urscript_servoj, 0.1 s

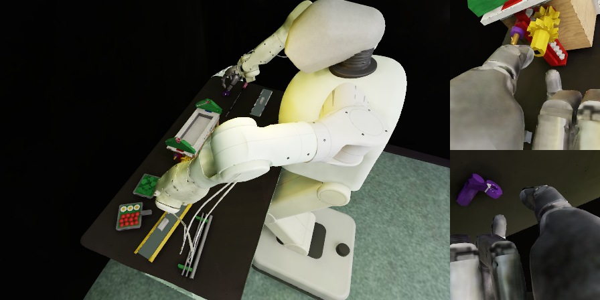R joints 104 -51 -53 78 -38 -22 -26, 532 -400 62, 26 28 -92, -59 80 8, 30, tips -32 -77 200, -28 -112 199, -15 -76 100, 4 -80 92, 22 -87 79. L joints 112 -37 -77 72 66 27 -28, 491 242 104, 29 -95 -12, -16 7 -98, 26, tips -33 87 194, -32 120 193, -12 79 98, 5 80 91, 24 86 80. Camera 148 690 863, 22 -61 -76, -94 -34 0
servoj([1.8101, -0.8951, -0.9277, 1.3634, -0.6690, -0.3857, -0.4457]) # right
rq_move(175) # right
set_thumb([-0.032, -0.077, 0.200]) # right
set_index([-0.028, -0.112, 0.199]) # right
set_middle([-0.015, -0.076, 0.100]) # right
set_ring([0.004, -0.080, 0.092]) # right
set_little([0.022, -0.087, 0.079]) # right
servoj([1.9490, -0.6457, -1.3490, 1.2527, 1.1448, 0.4643, -0.4937]) # left
rq_move(184) # left
set_thumb([-0.033, 0.087, 0.194]) # left
set_index([-0.032, 0.120, 0.193]) # left
set_middle([-0.012, 0.079, 0.098]) # left
set_ring([0.005, 0.080, 0.091]) # left
set_little([0.024, 0.086, 0.080]) # left

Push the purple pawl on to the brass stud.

servoj([1.7806, -0.8138, -0.9511, 1.2919, -0.7523, -0.4018, -0.5122]) # right
rq_move(169) # right
set_thumb([-0.032, -0.078, 0.199]) # right
set_index([-0.028, -0.111, 0.199]) # right
rq_move(179) # left
set_index([-0.032, 0.119, 0.193]) # left
